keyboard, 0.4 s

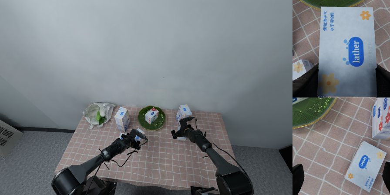R 242 823 387, -14 85 51, 95 -3 31, 99. L -74 829 322, 27 84 47, 81 6 -58, 56. Camera 962, 0 76 65, 100 -1 0

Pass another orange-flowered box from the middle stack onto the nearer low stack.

R> d24 f24 s1 k3 e16 j1 L> a26 f12 s22 k2 q14 l1 x40
